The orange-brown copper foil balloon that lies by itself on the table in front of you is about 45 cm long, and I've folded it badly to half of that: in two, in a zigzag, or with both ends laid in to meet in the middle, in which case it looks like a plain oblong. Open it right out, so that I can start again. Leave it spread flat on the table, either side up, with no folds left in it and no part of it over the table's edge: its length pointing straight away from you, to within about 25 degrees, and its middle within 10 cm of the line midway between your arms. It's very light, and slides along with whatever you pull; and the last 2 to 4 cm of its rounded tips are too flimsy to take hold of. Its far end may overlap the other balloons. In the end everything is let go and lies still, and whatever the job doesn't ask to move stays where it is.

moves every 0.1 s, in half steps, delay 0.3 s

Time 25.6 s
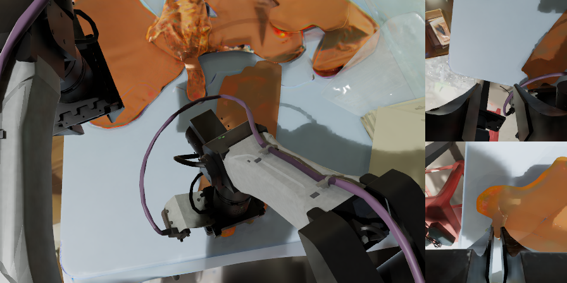C559 R504672313488599495462500592008 L452611328482589542592500539040

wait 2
R500500500498500500532
R502500500498500500532
R502500500500500500526
hold
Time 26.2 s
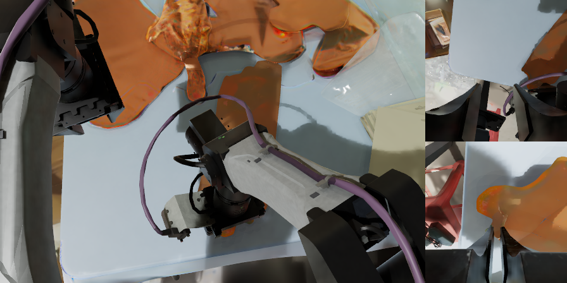C559 R504672313488599495462500592011 L452611328482589542592500539040

hold
hold
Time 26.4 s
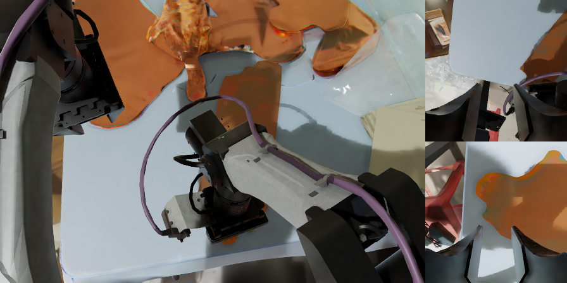C559 R504672313488599495462500592039 L452611328482589542592500539040

hold
hold
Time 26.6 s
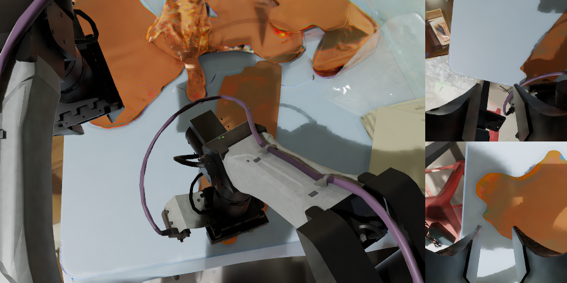C559 R504672313488599495462500592040 L452611328482589542592500539040

hold
R502470502
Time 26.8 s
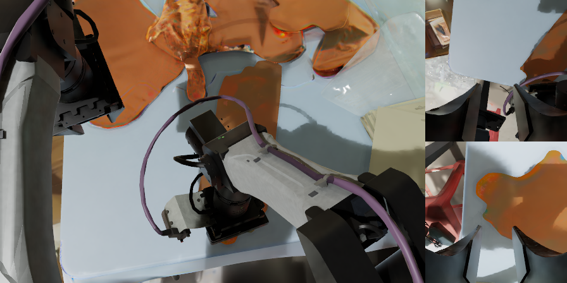C559 R504672313488599495462500592040 L452611328482589542592500539040

R505444503
R515406505
R523374512
R539374513505520507500
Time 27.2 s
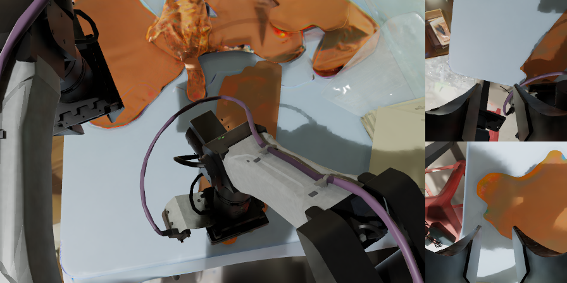C559 R504672313489599494462501592040 L452611328482589542592500539040

R556392506502542510500
R571410497499558514500
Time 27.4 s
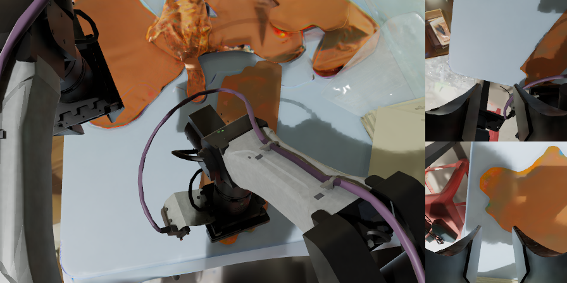C559 R504666314488599494462501592040 L452611328482589542592500539040

R571414499499568518500
R570410503502572522500
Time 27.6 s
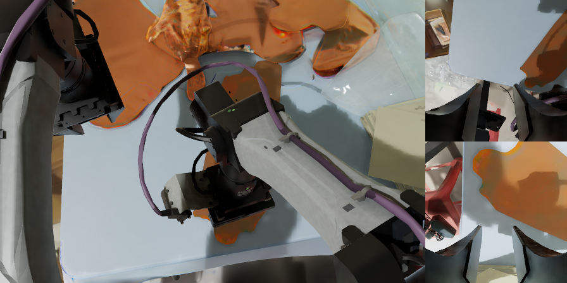C559 R507657316486599499467497594040 L452611328482589542592500539040

R564406507505574526500
R564408507507574527500
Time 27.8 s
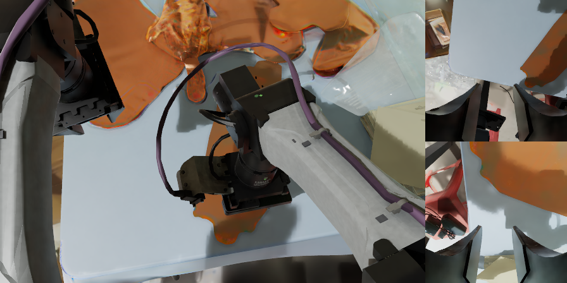C559 R514652317485599501482496598040 L452611328482589542592500539040

R562408505507574527500
R560408507507574527500
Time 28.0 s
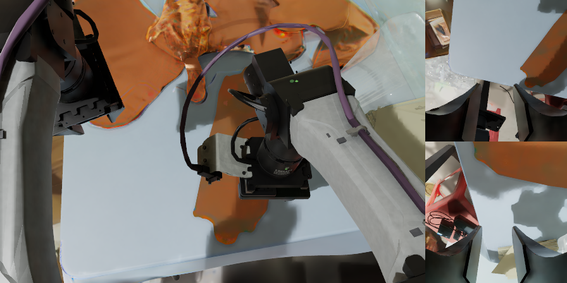C559 R521646318482598506501494600040 L452611328482589542592500539040

R559408510507574527500
R561408509509574529500
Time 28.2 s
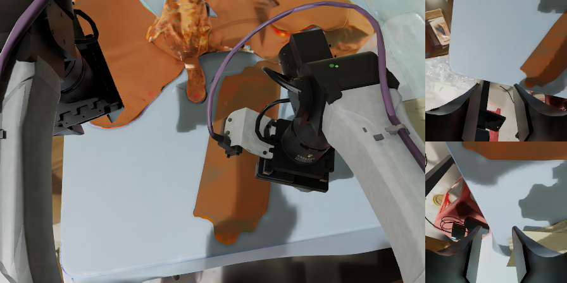C559 R528641320480597512521492597040 L452611328482589542592500539040

R560410507509574529500
R559412510509574529500
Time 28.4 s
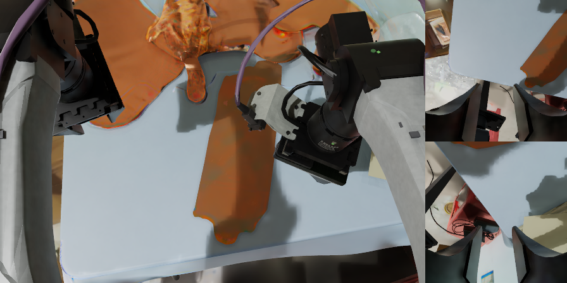C559 R535635321479596518540491591040 L452611328482589542592500539040

R557414512509572529500
R549426513507564527500
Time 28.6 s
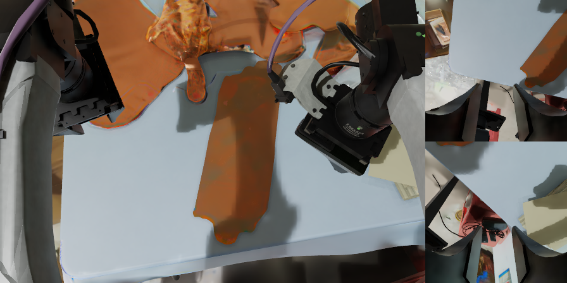C559 R542629322479594525558491581040 L452611328482589542592500539040

R543440512505558526500
R524456510502542522500
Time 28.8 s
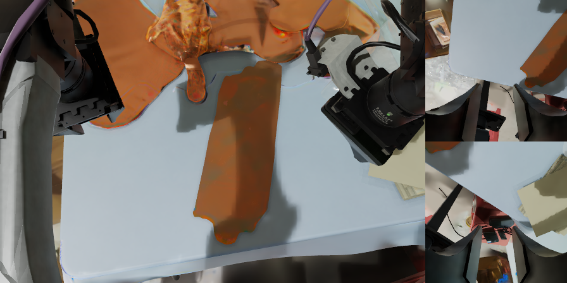C559 R548622323481593533573491568040 L452611328482589542592500539040

R512464508504530520500
R499476506503518516500
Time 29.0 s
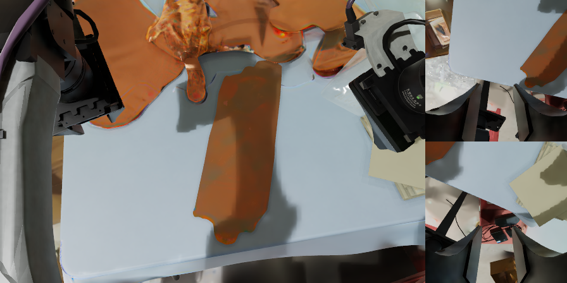C559 R554617324483591538584493554040 L452611328482589542592500539040

R493482507504510513500
R489484508506504511500
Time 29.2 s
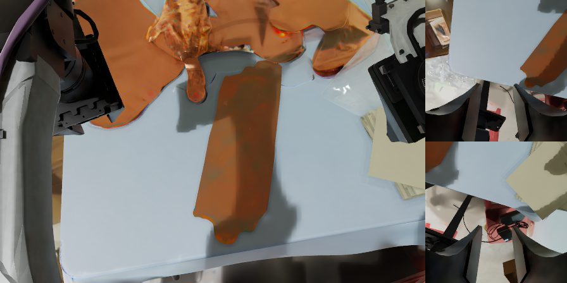C559 R557614324485591540589496544040 L452611328482589542592500539040

R492484512506502509500
R492484512508502509500
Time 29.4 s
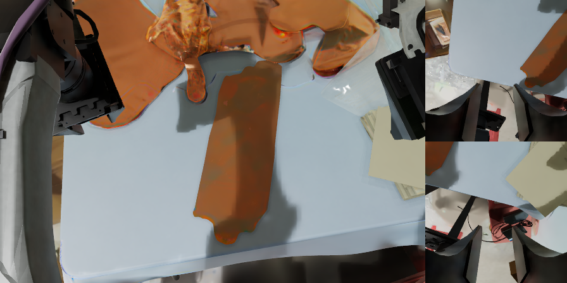C559 R558613324485590540591498541040 L452611328482589542592500539040

R494484511507502507500
R494488509507502507500
